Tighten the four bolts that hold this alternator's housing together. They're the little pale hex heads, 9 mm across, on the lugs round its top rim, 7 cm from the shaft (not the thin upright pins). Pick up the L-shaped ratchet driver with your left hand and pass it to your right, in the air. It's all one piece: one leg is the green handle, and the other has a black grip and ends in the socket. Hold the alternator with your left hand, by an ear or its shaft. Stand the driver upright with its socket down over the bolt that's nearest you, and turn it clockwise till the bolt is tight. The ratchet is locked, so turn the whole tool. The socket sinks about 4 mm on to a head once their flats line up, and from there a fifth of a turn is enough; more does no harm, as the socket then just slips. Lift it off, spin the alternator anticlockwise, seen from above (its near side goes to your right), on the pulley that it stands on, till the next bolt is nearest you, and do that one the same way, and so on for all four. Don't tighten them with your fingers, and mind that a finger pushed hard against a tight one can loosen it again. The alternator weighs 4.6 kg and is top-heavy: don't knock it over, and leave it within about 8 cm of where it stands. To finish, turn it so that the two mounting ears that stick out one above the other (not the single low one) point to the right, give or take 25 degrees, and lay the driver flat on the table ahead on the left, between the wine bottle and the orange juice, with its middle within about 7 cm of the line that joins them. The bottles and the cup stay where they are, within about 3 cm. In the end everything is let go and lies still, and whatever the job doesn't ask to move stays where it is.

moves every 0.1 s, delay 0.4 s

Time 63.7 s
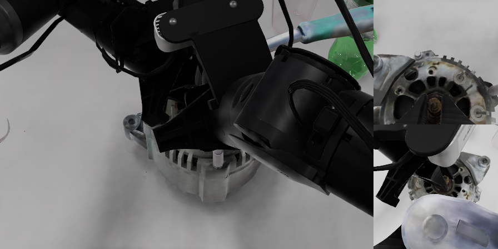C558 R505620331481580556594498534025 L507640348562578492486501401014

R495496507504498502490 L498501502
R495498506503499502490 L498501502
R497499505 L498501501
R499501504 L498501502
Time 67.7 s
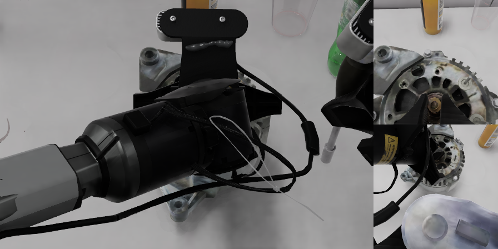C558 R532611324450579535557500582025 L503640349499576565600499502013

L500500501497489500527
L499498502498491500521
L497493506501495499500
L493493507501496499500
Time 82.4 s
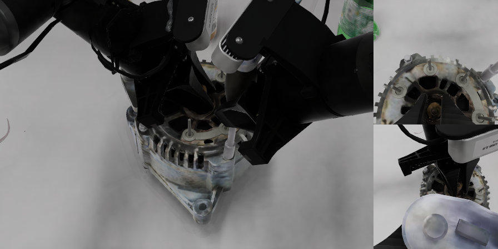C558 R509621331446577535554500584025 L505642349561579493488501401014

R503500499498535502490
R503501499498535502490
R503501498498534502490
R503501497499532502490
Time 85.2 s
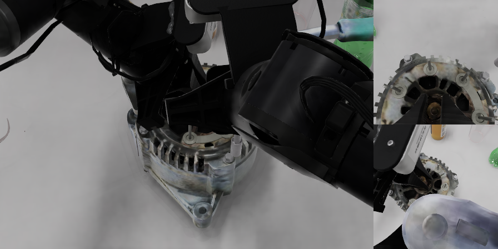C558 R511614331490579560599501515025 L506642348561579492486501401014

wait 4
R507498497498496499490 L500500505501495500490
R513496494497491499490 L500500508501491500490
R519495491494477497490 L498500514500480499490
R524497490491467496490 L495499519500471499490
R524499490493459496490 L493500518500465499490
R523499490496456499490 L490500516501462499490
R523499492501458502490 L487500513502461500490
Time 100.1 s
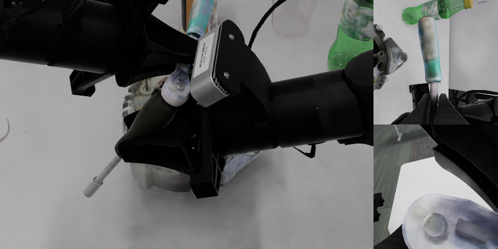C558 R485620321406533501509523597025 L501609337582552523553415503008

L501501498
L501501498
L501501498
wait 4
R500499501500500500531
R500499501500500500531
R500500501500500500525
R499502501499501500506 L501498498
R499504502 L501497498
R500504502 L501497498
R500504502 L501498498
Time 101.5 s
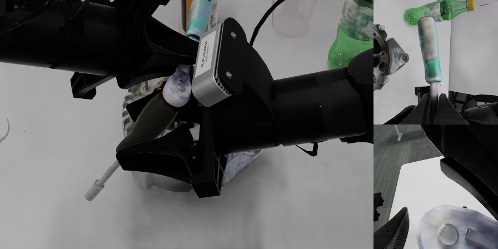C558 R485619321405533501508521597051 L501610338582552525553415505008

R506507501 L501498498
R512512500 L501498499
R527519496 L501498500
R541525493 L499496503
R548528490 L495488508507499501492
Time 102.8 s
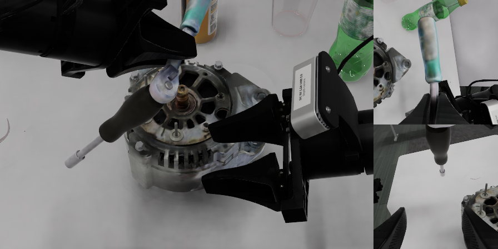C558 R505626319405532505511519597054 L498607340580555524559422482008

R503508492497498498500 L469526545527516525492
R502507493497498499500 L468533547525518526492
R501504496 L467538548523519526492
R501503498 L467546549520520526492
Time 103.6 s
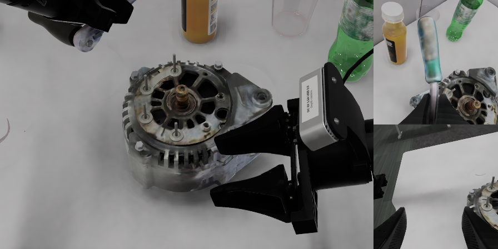C558 R506628316405533502509520598054 L481623365562572532561481423008

L477565535501505509492
L482561528497500505492
L485555523496498503492
L489537516498498501492
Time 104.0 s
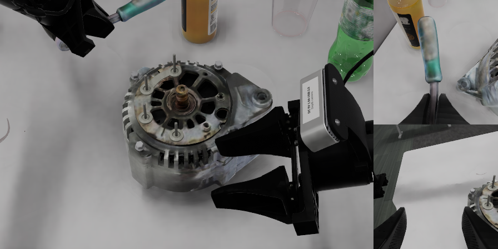C558 R506628316405533501508521597054 L473645379551582527542504409008

L492522511500498500492
L493508510
L494501511503498500492
L495498510503497500492
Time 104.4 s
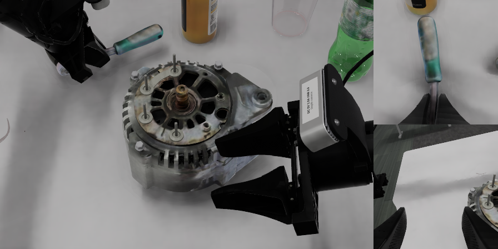C558 R506628316406533501508521597054 L469669385546586520539500408008

L495497509502497500492
L495497507502497500492
L494497507502497500492
L494497506502497500492
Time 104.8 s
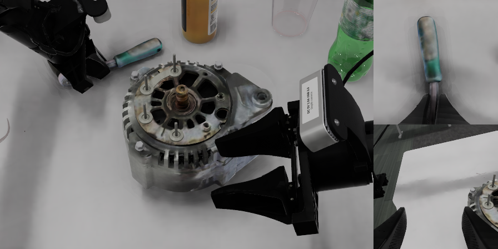C558 R506628316406533501508521597054 L469674386546587518538499407008

L495497506502497500492
L495497505502497500492
L496497505
L497498504
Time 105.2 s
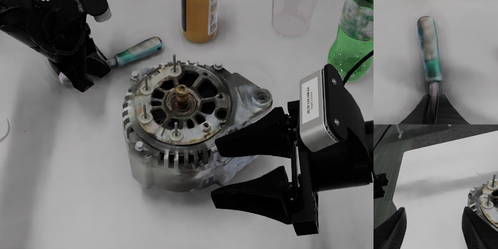C558 R506628316406533501508521597054 L469674386546587518538500407008

L498497502
L499497501
L500498500
L501498500
L501498500
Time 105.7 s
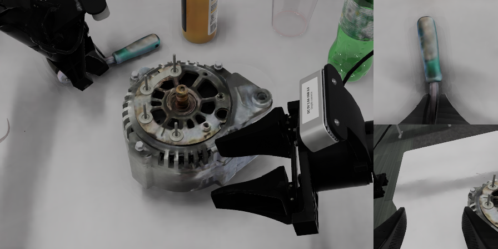C558 R506628316406533501508521597054 L468674387545587521540501408008

L501498500
L501498500
hold
hold
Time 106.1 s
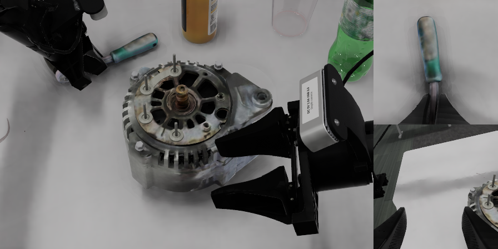C558 R506628316406533501508521597054 L467674387545587521540501409008

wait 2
L500500500500501500526
L501500500500501500526
L501500500499500499519
L500504499
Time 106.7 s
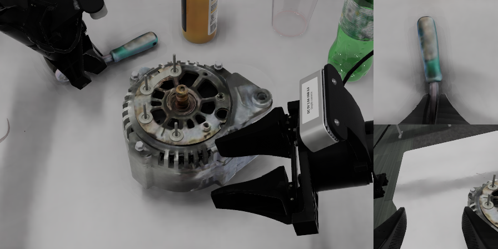C558 R506628316406533501508521597054 L467674388545587521540501409008

L500507497
L500507496
L500508497
L497503496
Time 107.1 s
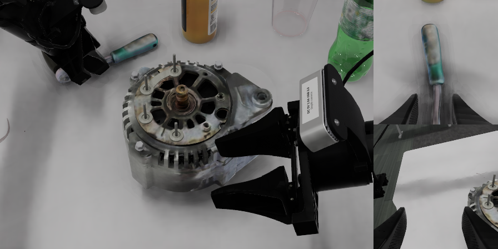C558 R506628316406533501508521597054 L467672389546586523540503409033

L495497496
L491482494
L487471492
L484458490
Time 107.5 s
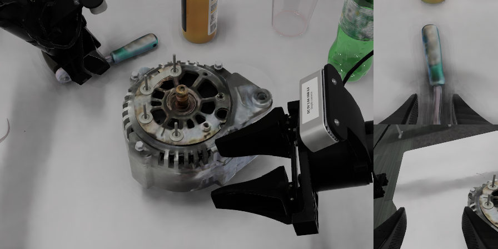C558 R506628316406533501508521597054 L468673388546586522540502409033

L483452489
L485454489
L486458489
L489468492
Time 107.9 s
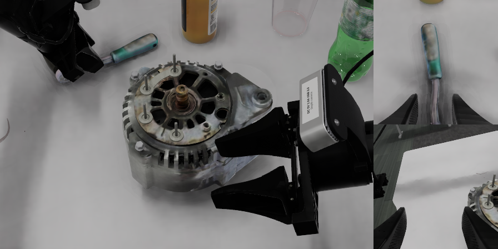C558 R506628316406533501508521597054 L465668387547586521540501408033

L492475495
L495485497
L497491498
L497494499
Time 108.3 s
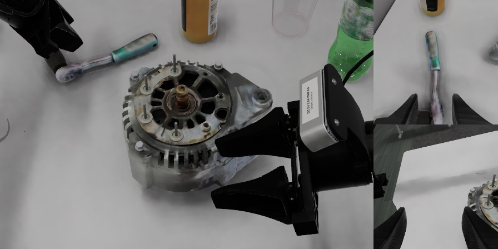C558 R506628316406533501508521597054 L460654385547586521540500409033

L497495500
L497495500
L498495500
L498495500
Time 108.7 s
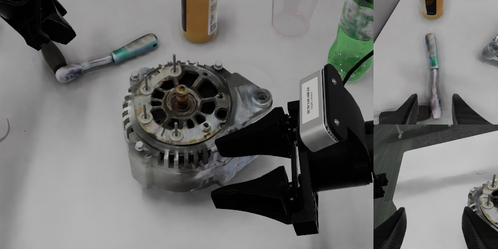C558 R506628316406533501508521597054 L459650384547586521540500408033

L499497500
hold
hold
hold
hold
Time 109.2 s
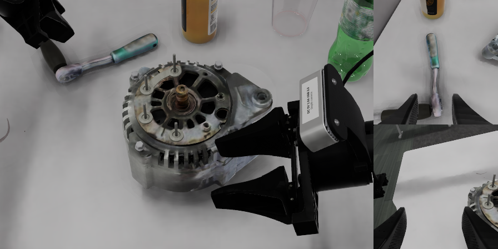C558 R506628316406533501508521597054 L459649384546586521541501409033

hold
hold
hold
hold
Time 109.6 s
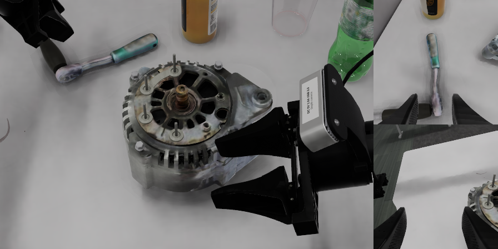C558 R506628316406533501508521597054 L459649384546586521541501409033

hold
hold
hold
hold
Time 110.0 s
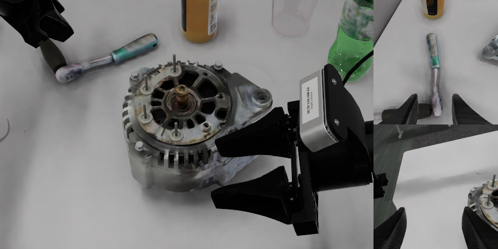C558 R506628316406533501508521597054 L459649384546586521541501409033

hold
hold
hold
hold
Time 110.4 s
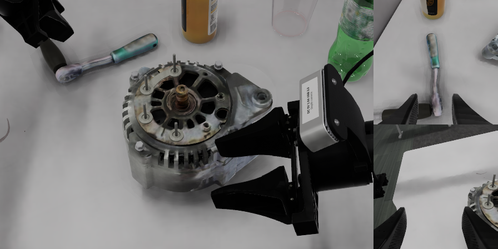C558 R506628316406533501508521597054 L459649384546586521541501409033

done
